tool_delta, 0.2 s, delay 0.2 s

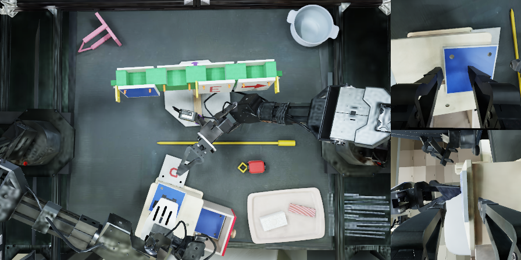R -51 740 -77, -73 0 -69, 1 100 -1, 36. L -98 735 -183, 4 99 14, 37 -14 92, 35. Camera 862, -1 100 4, 100 1 0

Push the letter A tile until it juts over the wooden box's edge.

R500501500500500500501 L501518500499499500499
